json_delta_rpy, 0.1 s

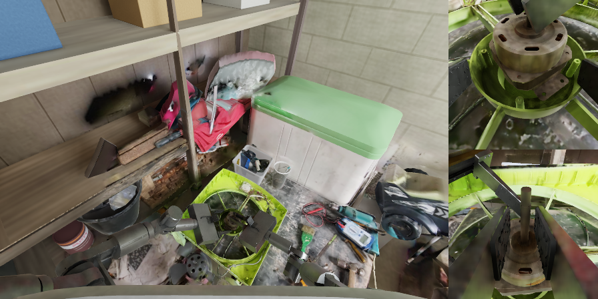R 577 -49 132, 61 75 -23, 78 -63 2, 20. L 574 -5 96, 39 -72 -57, -92 -35 -19, 94. Base. Camera 58 2 1023, 74 0 -67, 0 -100 1

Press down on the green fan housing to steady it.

{"right": {"position": {"x": 1.6, "y": -0.3, "z": 1.7}, "rotation": {"roll": 0.0, "pitch": -0.3, "yaw": 0.0}, "grip": 0.33}}
